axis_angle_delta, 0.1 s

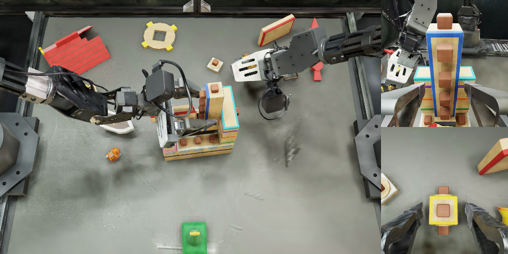R 252 -138 18, 48 15 -86, 30 -95 0, 53. L 56 -24 162, 13 -96 -25, -99 -14 0, 52. Camera -267 12 839, 38 0 -92, 1 -100 0

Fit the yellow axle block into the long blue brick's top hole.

right position: 0.0 0.0 0.0; rotation: 0.36 0.54 -0.76 0.1; gripper: 5.0
left position: 0.0 0.0 0.0; gripper: 4.8
